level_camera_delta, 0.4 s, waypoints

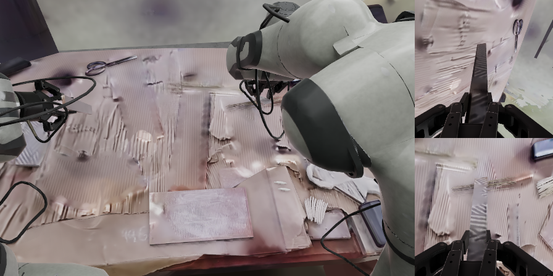R 185 649 748, 3 97 25, 99 -6 11, 33. L -401 586 638, 38 61 69, -17 -69 70, 36. Camera 838, 0 75 66, 100 0 0

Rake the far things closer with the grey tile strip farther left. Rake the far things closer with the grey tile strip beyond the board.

R498499497499499500467 L502499497500501500464
